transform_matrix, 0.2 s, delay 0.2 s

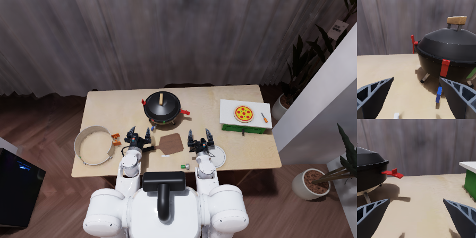R 476 -168 69, 99 8 -12, 8 -99 -8, 85. L 480 161 110, 95 -11 -28, -11 -99 2, 72. Camera -100 -43 1224, 50 -1 -87, -3 -100 -1
right matrix: 0.125 0.076 0.989 0.476 -0.066 -0.994 0.085 -0.168 0.990 -0.075 -0.119 0.069; gripper: 0.085
left matrix: 0.282 -0.110 0.953 0.480 -0.008 -0.994 -0.113 0.161 0.959 0.024 -0.281 0.110; gripper: 0.072

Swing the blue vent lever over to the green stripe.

left matrix: 0.453 -0.201 0.868 0.475 -0.089 -0.980 -0.180 0.149 0.887 0.005 -0.462 0.073; gripper: 0.000
